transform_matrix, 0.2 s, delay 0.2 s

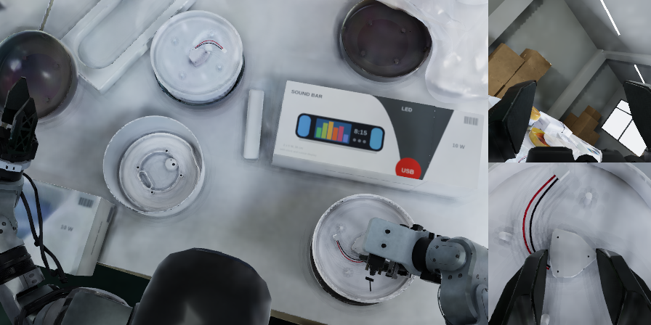R 210 -185 140, 1 55 -84, 100 -4 -1, 36. L 251 351 281, 84 -15 53, -49 -62 61, 69. Camera 105 -11 978, 20 6 -98, 30 -96 0
right matrix: 0.040 0.999 0.012 0.210 0.836 -0.040 0.548 -0.185 0.548 -0.012 -0.836 0.140; gripper: 0.036
left matrix: -0.235 -0.494 0.837 0.251 0.769 -0.621 -0.151 0.351 0.594 0.609 0.526 0.281; gripper: 0.069

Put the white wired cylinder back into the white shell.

right matrix: 0.010 1.000 0.010 0.216 0.830 -0.014 0.557 -0.129 0.557 0.003 -0.830 0.176; gripper: 0.024
left matrix: -0.234 -0.496 0.836 0.251 0.770 -0.620 -0.152 0.352 0.594 0.608 0.527 0.281; gripper: 0.070
